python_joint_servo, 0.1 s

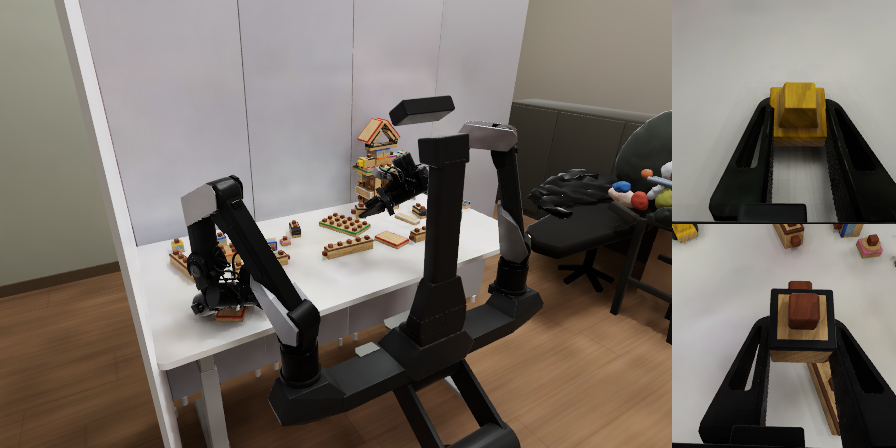R joints 37 103 -43 -32 27 -17, 291 -14 150, 32 85 -42, 94 -35 1, 31. L joints 29 125 -35 31 -64 127, 215 281 14, 21 -90 -38, -97 -23 0, 31. Camera -638 602 613, 79 -45 -41, -49 -87 0
right.servo_j([0.654, 1.791, -0.756, -0.565, 0.471, -0.299])
right.gripper.move(0.031)
left.servo_j([0.509, 2.177, -0.606, 0.545, -1.117, 2.224])
left.gripper.move(0.031)

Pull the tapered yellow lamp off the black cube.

right.servo_j([0.641, 1.842, -0.800, -0.552, 0.504, -0.321])
right.gripper.move(0.000)
left.servo_j([0.512, 2.172, -0.591, 0.523, -1.115, 2.208])
left.gripper.move(0.051)
